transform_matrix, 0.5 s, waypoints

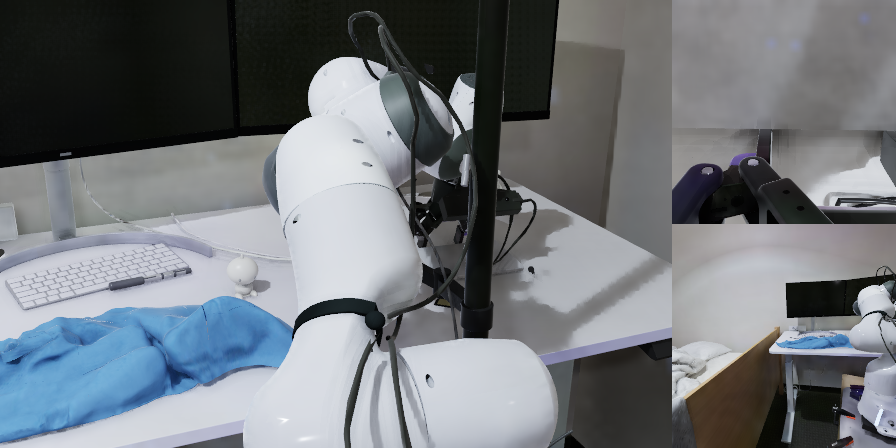R 802 -178 9, 36 9 -93, -23 97 0, 66. Camera -534 81 567, 93 -5 -36, -5 -100 0
matrix: -0.904 -0.226 0.362 0.802 -0.209 0.974 0.087 -0.178 -0.372 0.003 -0.928 0.009; gripper: 0.066

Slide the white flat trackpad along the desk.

matrix: -0.897 -0.221 0.383 0.802 -0.204 0.975 0.086 -0.178 -0.392 -0.001 -0.920 0.008
